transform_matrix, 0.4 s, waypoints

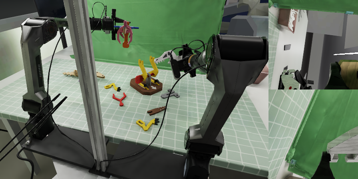R 395 -204 216, 87 33 -36, 21 41 88, 56. L 468 92 339, 49 -87 -8, 12 -3 99, 24. Camera -390 -207 531, 81 25 -54, 29 -96 0
right matrix: -0.445 0.213 0.870 0.395 0.847 0.414 0.333 -0.204 -0.290 0.885 -0.365 0.216; gripper: 0.056
left matrix: 0.866 0.116 0.487 0.468 0.493 -0.027 -0.870 0.092 -0.088 0.993 -0.080 0.339; gripper: 0.024

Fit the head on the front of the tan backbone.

right matrix: -0.734 0.010 0.679 0.373 0.674 0.135 0.727 -0.091 -0.084 0.991 -0.106 0.308; gripper: 0.014
left matrix: 0.866 0.117 0.487 0.468 0.493 -0.026 -0.870 0.092 -0.089 0.993 -0.081 0.339; gripper: 0.000
